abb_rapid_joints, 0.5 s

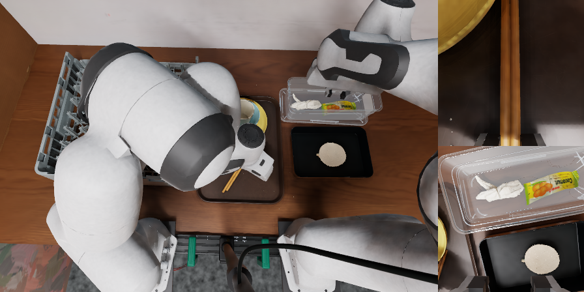R joints 5 -8 -14 -145 -2 127 48, 406 -313 238, -17 3 -98, -18 -98 1, 30. L joints -41 27 -3 -151 28 177 6, 253 -53 16, 0 0 -100, -54 -84 0, 13. Camera 15 27 911, 32 0 -95, 0 -100 0
T_ROB_R: MoveAbsJ [4.9,-7.7,-13.8,-145.0,-2.3,127.3,48.5], vmax, fine, tool0;
T_ROB_R: g_MoveTo 30.1;
T_ROB_L: MoveAbsJ [-41.1,27.1,-3.1,-150.6,28.4,177.4,5.9], vmax, fine, tool0;
T_ROB_L: g_MoveTo 13.3;

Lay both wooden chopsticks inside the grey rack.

T_ROB_R: g_MoveTo 29.8;
T_ROB_L: MoveAbsJ [-39.1,24.6,-6.1,-151.2,28.8,175.1,8.8], vmax, fine, tool0;
T_ROB_L: g_MoveTo 0.0;
